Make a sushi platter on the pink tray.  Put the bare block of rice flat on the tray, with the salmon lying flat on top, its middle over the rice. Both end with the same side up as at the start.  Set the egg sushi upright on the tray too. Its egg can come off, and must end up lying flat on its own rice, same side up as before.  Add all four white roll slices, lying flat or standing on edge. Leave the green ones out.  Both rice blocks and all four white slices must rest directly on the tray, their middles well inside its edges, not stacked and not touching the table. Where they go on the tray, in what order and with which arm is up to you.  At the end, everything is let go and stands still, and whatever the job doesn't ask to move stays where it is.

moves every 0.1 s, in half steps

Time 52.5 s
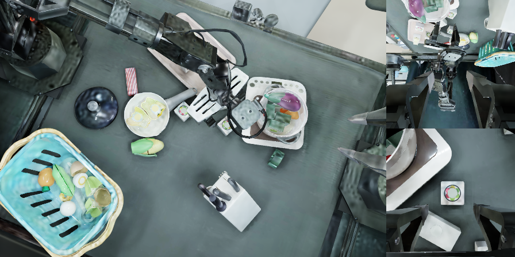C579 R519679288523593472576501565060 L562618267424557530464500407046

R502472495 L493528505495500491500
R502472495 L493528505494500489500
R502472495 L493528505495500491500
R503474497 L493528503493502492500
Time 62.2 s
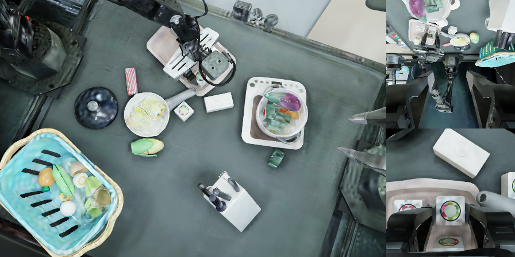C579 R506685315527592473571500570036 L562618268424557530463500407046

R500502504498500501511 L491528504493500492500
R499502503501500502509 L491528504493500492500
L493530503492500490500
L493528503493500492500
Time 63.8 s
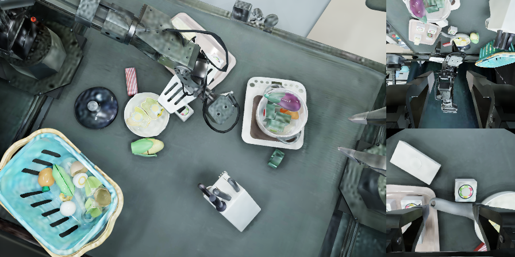C579 R497674299499600499572502570057 L562618268424557531463501407046

R503522492 L491528504493500492500
R507510495 L490528502493500492500
R507502495 L493528503493500492500
R504498494 L493528503493500492500
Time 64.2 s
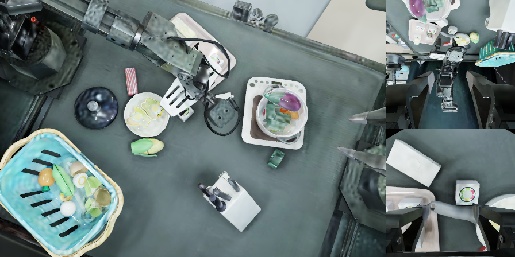C579 R498676299498600500572501570057 L562618268424557530463500407046

R504498494 L493528503493500492500
R504498494 L493528503492500490500
R502496495 L493528503492500490500
R502494495 L493528503493500492500
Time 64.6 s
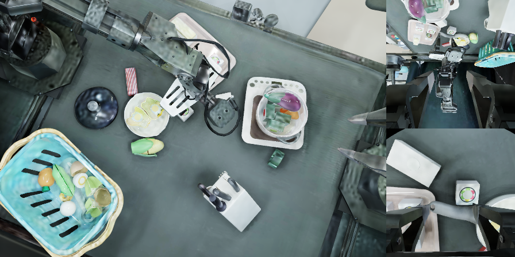C579 R498677299498600501572501570057 L562618267424557530464500407046

R504496494 L491526504493500492500
R504496494 L491528505495500491500
R502496495 L491528505495500491500
R504496494 L491528505495500491500
R502496495 L493528505493500492500
R502496495 L494528507493502492500
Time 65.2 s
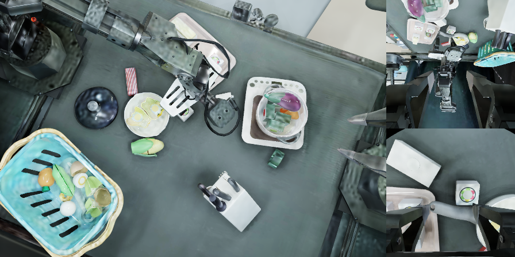C579 R498677299498600501572501570057 L562618267423557529464500407046

R502496495 L494530507492502490500
R502496495 L493530505494502489500
R502496495 L493530505492500490500
R502496495 L491528504493500492500
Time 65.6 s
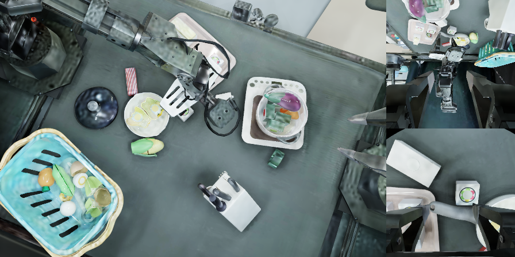C579 R498677299498600501572501570057 L562618267424557530464500407046

R502496495 L491528504493500492500
R502496495 L493528505493500492500
R502496495 L493530505492502490500
R503496497 L493530505492502490500
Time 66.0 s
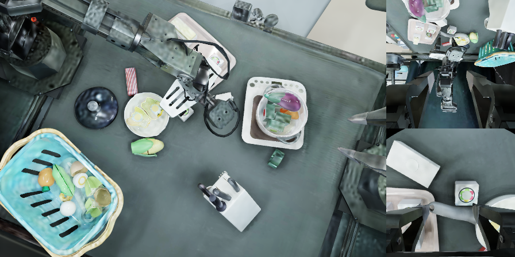C579 R497677299498600501572501569057 L562618268424557530464500407046

R504496499 L493530505492500490500
R504496499 L490528502493500492500
R504496499 L493528503493500492500
R504496499 L493528503493500492500
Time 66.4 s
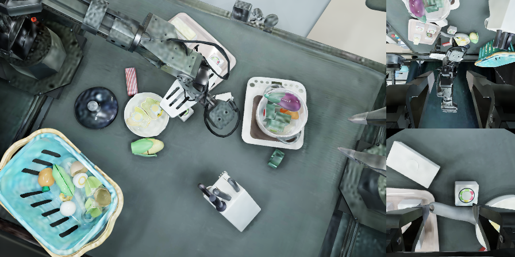C579 R498676299499600501572501569057 L562618268424557530464500407046

R502496499 L493528503492500490500
L493530505492502490500
L493528505493502492500
L491528504493500492500
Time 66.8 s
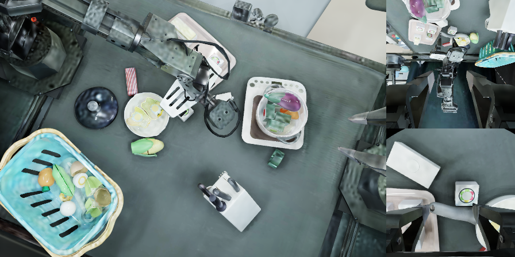C579 R498676299499600501572500569057 L562618268424557530463500407046

L490528502493500492500
L491528504493500492500
R502496499 L493528503493500492500
R502492499 L493530503492500490500
R496492491 L493528503492500490500
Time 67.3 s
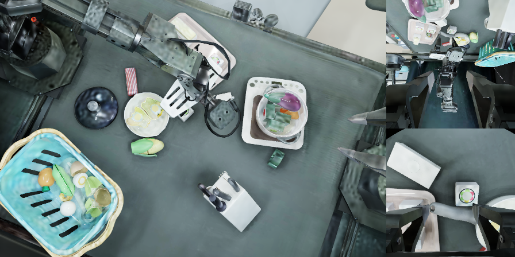C579 R498676299499600501572500569057 L562618268424557530463500407046

R494492483 L493528503492500490500
R488496468 L491528505495500491500
R485500461 L491528505493500492500
R488514468 L491528504493500492500
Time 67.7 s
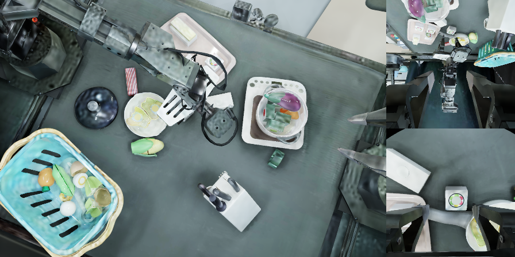C579 R496676293499600501572500569057 L562618267424557530464500407046

R492530479 L491528505493502492500
R493546494 L493530505492502490500
R490556502 L493530503492500490500
R489552504 L493528503492500490500
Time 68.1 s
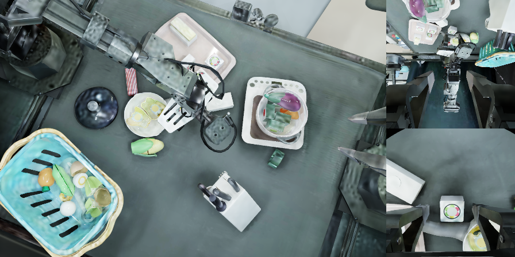C579 R497681291501600500572499569057 L562618268424557530463500407046

R489544506 L491528504493500492500
R489532504 L491526504493500492500
R489524506 L491528504493500492500
R489520504 L493528503493500492500
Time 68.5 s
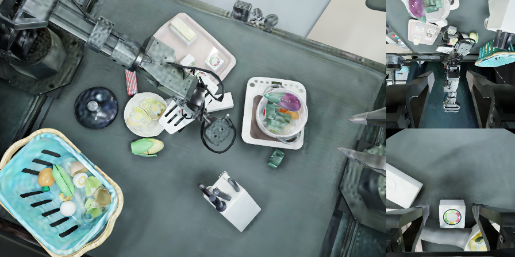C579 R497684291501600500572499569057 L562618268424557530463500407046

R487516505 L493528503493500492500
R487516505 L493528503493500492500
R488514507 L493528505494500489500
R489514506 L493528505494500489500
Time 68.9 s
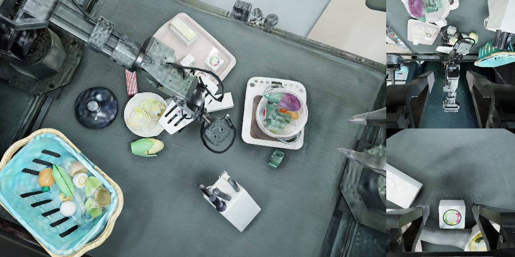C579 R497684291501600500572499569057 L562618267424557530464500407046

R489514504 L493528505495500491500
R489514506 L491528505493500492500
R489514504 L491528505493500492500
R489514504 L491528505493502492500
